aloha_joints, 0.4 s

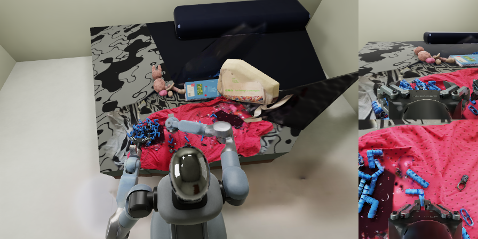R joints 16 82 -70 65 139 -22 61, 605 50 17, 34 2 -94, 6 -100 0, 10. L joints 74 -61 -31 -114 -30 21 -2, 545 271 157, 95 -15 -26, -16 -99 1, 103. Camera -170 37 1365, 55 -3 -84, -9 -100 -2
[1.298, -1.062, -0.544, -1.995, -0.525, 0.365, -0.040, 1.00, 0.285, 1.439, -1.222, 1.140, 2.433, -0.391, 1.066, 0.09]

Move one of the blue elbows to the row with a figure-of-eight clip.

[1.298, -1.062, -0.544, -1.995, -0.525, 0.365, -0.040, 1.00, 0.332, 1.401, -1.196, 1.208, 2.477, -0.403, 1.118, 0.00]
